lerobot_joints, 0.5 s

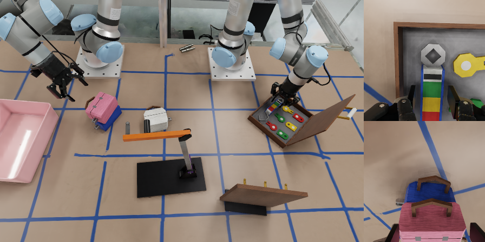R joints 43 -116 141 -103 -62 62, 334 -353 149, 20 46 -87, -92 39 0, 88. L joints -35 -88 -144 -39 89 -76, 298 559 43, 0 0 -100, 76 65 0, 45. Camera 866 12 838, -50 7 -86, 3 100 6
{"right_j1.pos": 42.9, "right_j2.pos": -116.3, "right_j3.pos": 141.4, "right_j4.pos": -103.3, "right_j5.pos": -62.5, "right_j6.pos": 62.4, "right_grip.pos": 99, "left_j1.pos": -35.2, "left_j2.pos": -87.6, "left_j3.pos": -144.1, "left_j4.pos": -38.7, "left_j5.pos": 88.9, "left_j6.pos": -76.1, "left_grip.pos": 50}

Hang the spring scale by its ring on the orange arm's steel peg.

{"right_j1.pos": 42.9, "right_j2.pos": -116.3, "right_j3.pos": 141.4, "right_j4.pos": -103.3, "right_j5.pos": -62.5, "right_j6.pos": 62.3, "right_grip.pos": 100, "left_j1.pos": -35.1, "left_j2.pos": -90.6, "left_j3.pos": -145.1, "left_j4.pos": -34.7, "left_j5.pos": 88.9, "left_j6.pos": -76.0, "left_grip.pos": 5}
